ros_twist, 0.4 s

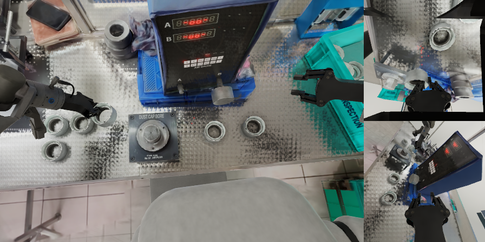R 330 -270 256, 38 86 -35, 69 -2 72, 32. L 382 273 115, 10 -42 -90, 85 51 -15, 12. Camera 131 43 756, 27 -3 -96, -12 -99 0

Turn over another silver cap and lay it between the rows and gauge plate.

right_twist: {linear: {x: 0.012, y: -0.131, z: -0.004}, angular: {x: 0.02, y: 0.46, z: -0.30}}
right_gripper: {position: 0.032}
left_twist: {linear: {x: 0.023, y: 0.044, z: -0.130}, angular: {x: 0.35, y: -0.17, z: -0.09}}
left_gripper: {position: 0.000}
